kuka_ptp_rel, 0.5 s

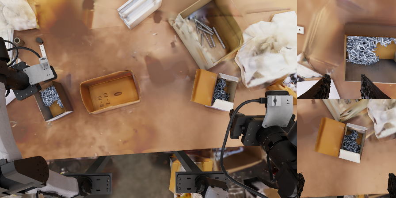R joints -14 77 99 -83 -7 -12, 279 -276 307, 48 1 -87, -1 -100 -1, 94. L joints 19 119 112 -83 0 82, 377 362 131, -1 0 -100, -89 -45 1, 36. Camera 298 2 857, 4 -3 -100, -1 -100 3

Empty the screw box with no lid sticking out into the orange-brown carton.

L: PTP_REL {A1 0.42, A2 -0.19, A3 -9.95, A4 10.04, A5 -0.12, A6 0.54}
L: GRIP(36.5)
